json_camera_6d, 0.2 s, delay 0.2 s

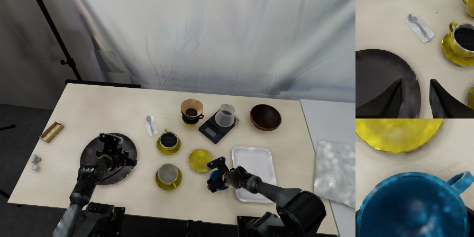R 191 284 985, -13 35 93, 90 -34 26, 92. L -224 137 906, 20 -21 96, 96 24 -14, 29. Camera 1023, 2 -56 -83
{"right": {"position": [0.191, 0.284, 0.985], "rotation": [-0.409, -0.872, 0.269, 0.903, -0.344, 0.257], "gripper": 0.092}, "left": {"position": [-0.224, 0.137, 0.906], "rotation": [0.195, -0.948, -0.250, 0.961, 0.236, -0.144], "gripper": 0.029}}

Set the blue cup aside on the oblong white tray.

{"right": {"position": [0.191, 0.288, 0.988], "rotation": [-0.423, -0.865, 0.270, 0.897, -0.360, 0.255], "gripper": 0.083}, "left": {"position": [-0.224, 0.137, 0.906], "rotation": [0.195, -0.948, -0.250, 0.961, 0.236, -0.144], "gripper": 0.030}}
